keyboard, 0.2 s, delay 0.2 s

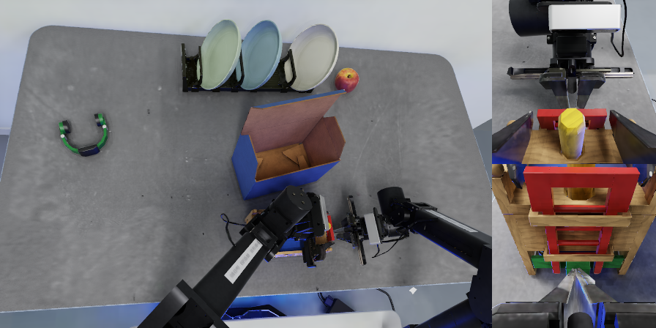R 354 829 145, -88 47 -8, -9 1 100, 0. L 323 749 144, 87 49 7, 9 0 -100, 67. Camera 860, 16 92 36, 99 -17 0

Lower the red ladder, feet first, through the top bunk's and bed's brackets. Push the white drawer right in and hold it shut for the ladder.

L> a1 f1
